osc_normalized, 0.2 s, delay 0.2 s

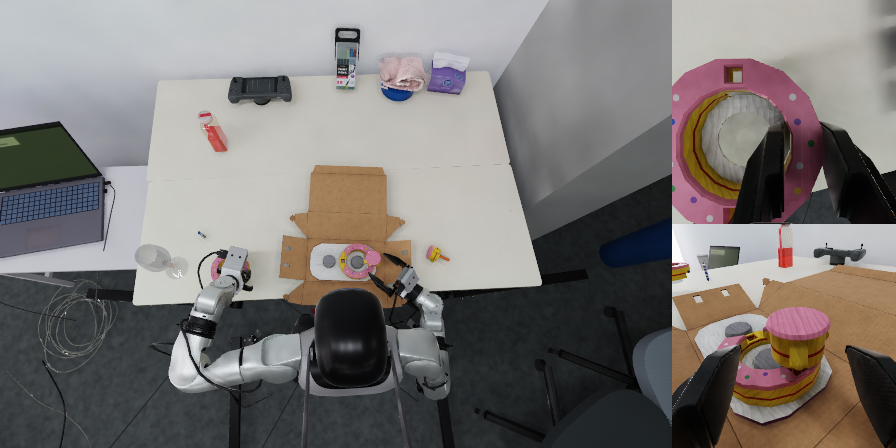R 213 -104 65, 66 75 -6, 75 -66 -5, 65. L 213 272 66, 46 -12 -88, -27 -96 -1, 20. Camera 34 27 1016, 31 -1 -95, -4 -100 0

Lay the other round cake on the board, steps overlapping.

[-0.042, 0.001, -0.038, -0.182, 0.122, 0.071, 0.74, -0.008, -0.141, 0.002, 0.000, 0.004, -0.220, 1.00]
